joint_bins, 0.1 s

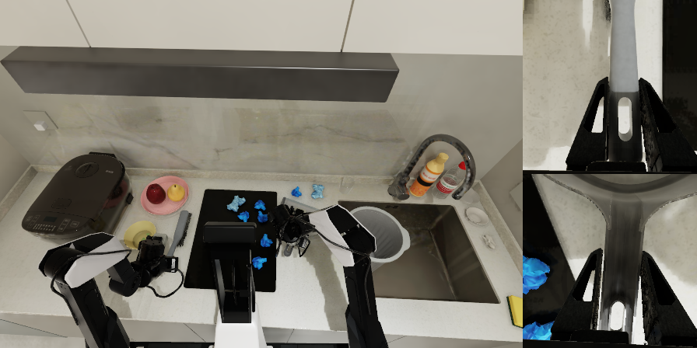R joints 34 112 -66 14 -27 50, 361 -174 66, 35 -14 -93, -38 -93 0, 26. L joints -19 94 -8 -50 14 -8, 282 270 71, 60 -4 -80, -6 -100 1, 21. Camera -80 -65 989, 63 1 -77, 1 -100 0

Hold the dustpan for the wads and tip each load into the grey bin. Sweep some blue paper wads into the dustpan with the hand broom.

128 128 128 127 128 128 0 129 128 129 127 127 129 0
